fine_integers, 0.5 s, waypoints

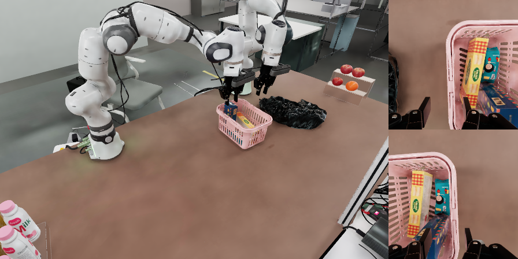R 334 32 256, 1 8 -100, -14 -99 -8, 50. L 366 234 249, -2 -8 -100, -15 -99 8, 49. Camera 1045 -793 886, -62 51 -60, 64 77 0
33423,3238,25642,-30567,2226,-8,4982,36602,23375,24914,30555,-2237,-163,4945

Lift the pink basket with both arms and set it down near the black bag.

done
